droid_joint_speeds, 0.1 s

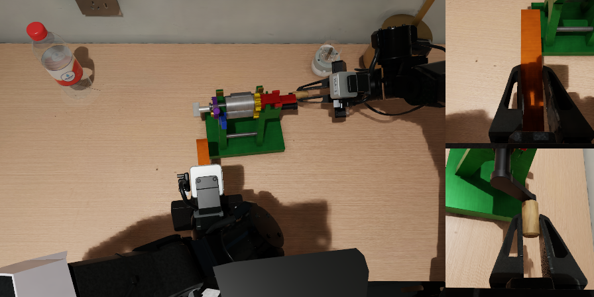R joints 7 119 -77 8 56 -80, 429 -146 95, 23 86 -46, 90 -2 43, 15. L joints -69 101 -55 4 61 -44, 260 66 141, 85 1 -53, -1 -100 -3, 20. Camera 100 56 683, 37 -4 -93, -12 -99 0

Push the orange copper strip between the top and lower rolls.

[0.00, 0.00, 0.00, 0.00, 0.00, 0.00, 0.89, 0.00, 0.01, -0.02, 0.02, 0.01, -0.01, 0.80]
